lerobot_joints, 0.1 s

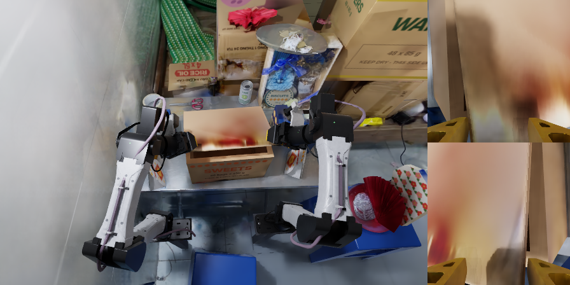R joints -12 68 82 -86 -33 2, 225 -183 279, 38 48 -79, -2 -85 -53, 41. L joints -14 63 78 -74 22 -28, 218 111 277, 38 -48 -79, 3 -85 53, 40. Camera -141 39 927, 49 -2 -87, -6 -100 -1
{"right_j1.pos": -11.7, "right_j2.pos": 67.5, "right_j3.pos": 82.4, "right_j4.pos": -85.9, "right_j5.pos": -33.0, "right_j6.pos": 1.9, "right_grip.pos": 43, "left_j1.pos": -13.8, "left_j2.pos": 63.0, "left_j3.pos": 77.9, "left_j4.pos": -73.8, "left_j5.pos": 22.5, "left_j6.pos": -28.0, "left_grip.pos": 43}

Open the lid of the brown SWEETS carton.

{"right_j1.pos": -10.7, "right_j2.pos": 68.7, "right_j3.pos": 84.9, "right_j4.pos": -86.9, "right_j5.pos": -32.6, "right_j6.pos": 3.6, "right_grip.pos": 43, "left_j1.pos": -14.6, "left_j2.pos": 64.3, "left_j3.pos": 80.8, "left_j4.pos": -75.2, "left_j5.pos": 22.1, "left_j6.pos": -28.7, "left_grip.pos": 43}
